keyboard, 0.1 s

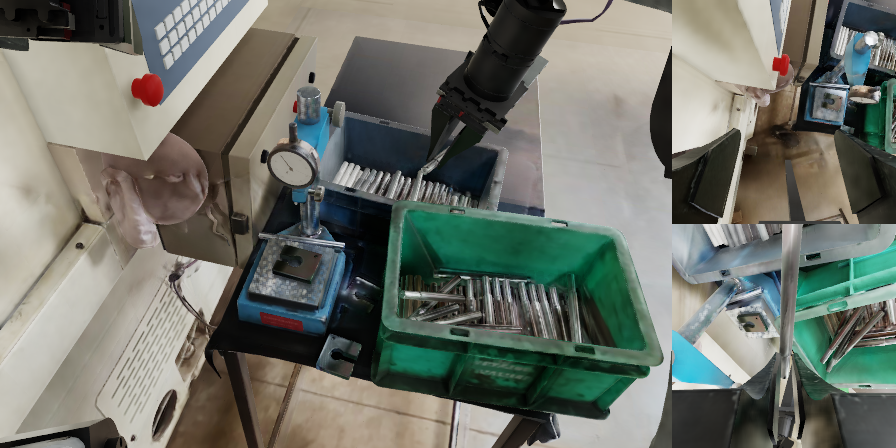R 138 388 484, -19 97 16, 78 25 -57, 10. L -192 190 369, 7 58 81, 100 -2 -7, 87. Camera 617, 2 73 68, 100 -3 0

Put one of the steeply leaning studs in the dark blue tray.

R> d6 f13 w23 i3 q2 l3 x10
